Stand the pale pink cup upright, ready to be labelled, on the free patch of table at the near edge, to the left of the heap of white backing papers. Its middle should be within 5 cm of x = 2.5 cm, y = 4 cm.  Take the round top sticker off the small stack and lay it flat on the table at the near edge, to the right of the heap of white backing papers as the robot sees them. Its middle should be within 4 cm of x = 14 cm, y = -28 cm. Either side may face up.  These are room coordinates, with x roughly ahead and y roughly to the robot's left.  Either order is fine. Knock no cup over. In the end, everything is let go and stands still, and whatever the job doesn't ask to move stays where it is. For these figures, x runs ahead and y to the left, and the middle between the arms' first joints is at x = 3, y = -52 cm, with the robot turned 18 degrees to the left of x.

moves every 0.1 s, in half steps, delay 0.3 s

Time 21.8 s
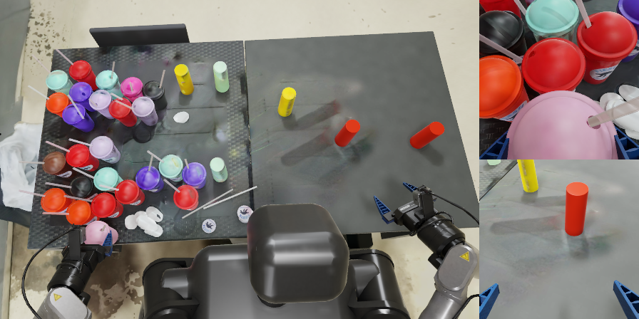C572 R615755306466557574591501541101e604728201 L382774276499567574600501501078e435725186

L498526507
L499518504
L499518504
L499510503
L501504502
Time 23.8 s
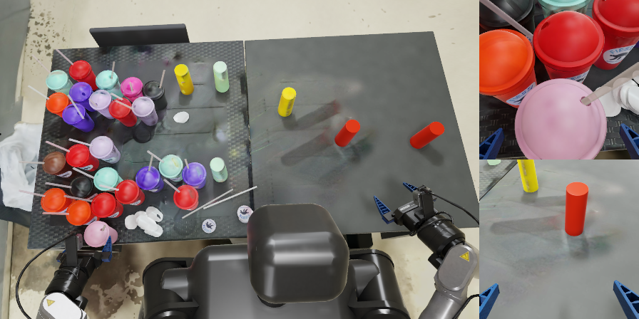C572 R615755306466557574591501541101e604728201 L379779271499567574600500502097e435726187

L498472469
L498478475
L499484484
L501492491
L501496496e499488492
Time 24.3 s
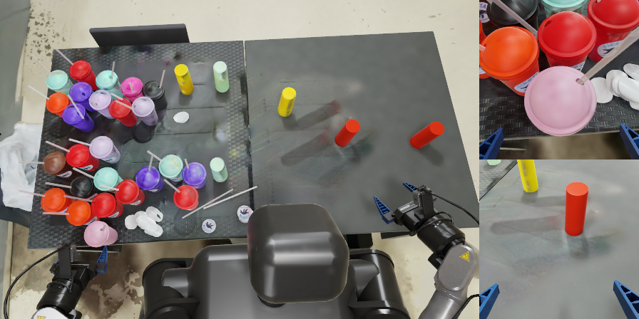C572 R615755306466557574591501541101e604728201 L379772264499567574600500502097e437722183

Le500490494
hold
hold
hold
hold
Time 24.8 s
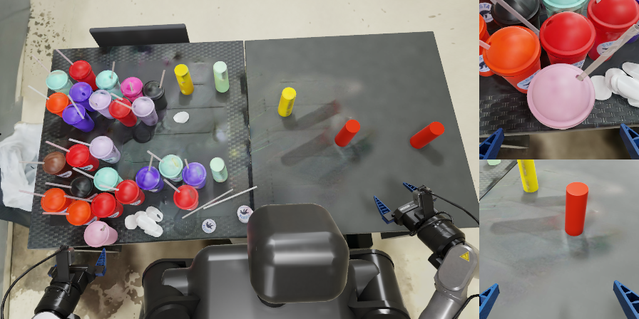C572 R615755306466557574591501541101e604728201 L379771262498567574600500503097e437720182

hold
hold
hold
hold
hold
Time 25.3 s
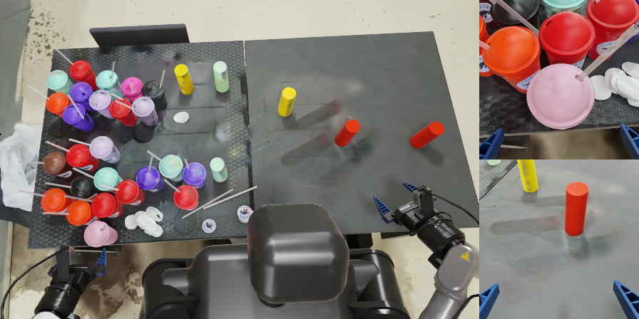C572 R615755306466557574591501541101e604728201 L379771262498567574600500502097e437720182

hold
hold
hold
hold
hold
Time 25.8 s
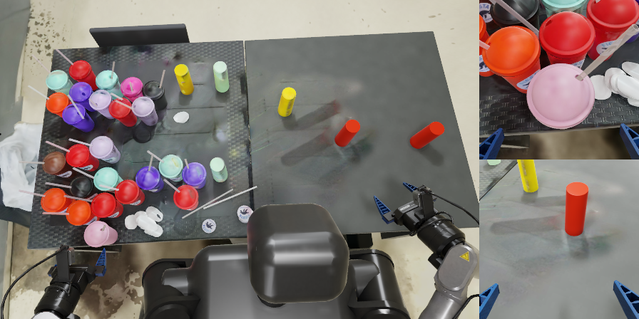C572 R615755306466557574591501541101e604728201 L379771262498567574600500502097e437720182

hold
hold
hold
hold
hold
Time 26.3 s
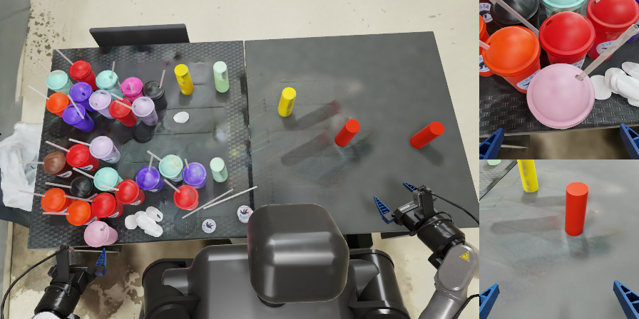C572 R615755306466557574591501541101e604728201 L379771262498567574600500502097e437720182

done
